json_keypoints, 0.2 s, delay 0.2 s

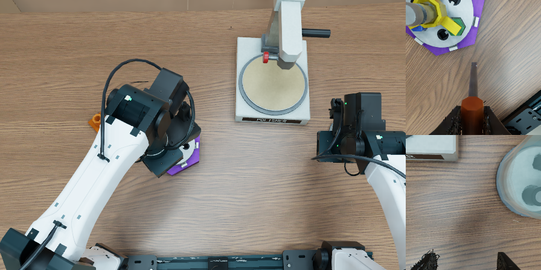R 264 -266 125, 31 -4 -95, -6 -100 2, 42. L 225 128 194, -2 -1 -100, -78 -63 2, 14. Camera 26 45 903, 33 -1 -94, -3 -100 1
{"right": {"points": [226.8, -260.5, 238.6, 265.5, -234.7, 123.8, 261.7, -296.4, 125.3]}, "left": {"points": [227.4, 128.4, 313.9, 211.7, 117.1, 194.3, 238.0, 138.2, 193.6]}}

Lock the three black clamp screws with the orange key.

{"right": {"points": [226.8, -260.4, 238.6, 265.4, -234.7, 123.7, 261.5, -296.2, 125.2]}, "left": {"points": [267.6, 99.9, 319.6, 266.9, 88.7, 199.7, 270.3, 108.4, 199.5]}}
